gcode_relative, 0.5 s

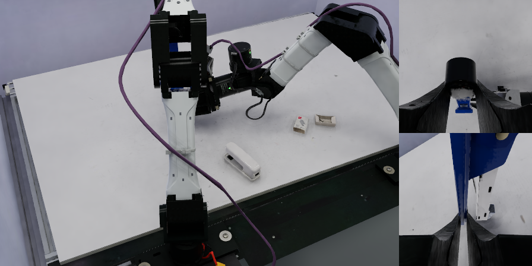R 361 152 59, 16 98 -15, 89 -21 -41, 9. L 479 134 220, 60 -13 -79, -26 -97 -3, 30. Camera -425 479 755, 67 -31 -67, -42 -91 0

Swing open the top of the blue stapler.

T1 G91 G1 X0.2 Y0.5 Z-0.6 A0.4 B1.4 C-0.1 S0.0
T2 G91 G1 X2.0 Y-0.9 Z-2.4 A0.0 B0.3 C0.2 S0.0
